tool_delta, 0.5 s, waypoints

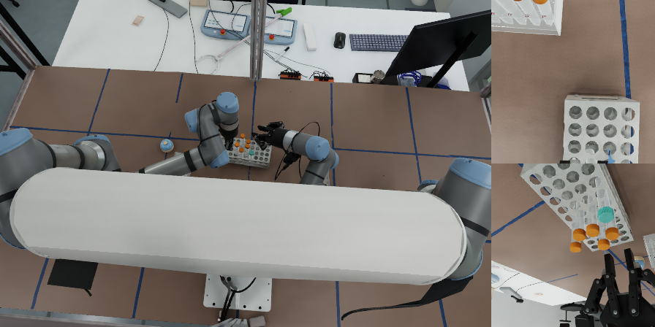R 50 1123 653, -65 54 53, -63 0 -77, 36. L -64 1249 661, -1 100 -1, 14 1 99, 29. Camera 1394, 0 91 42, 100 0 0

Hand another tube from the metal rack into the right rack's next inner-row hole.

R500501500500500500499 L474516490501501508501
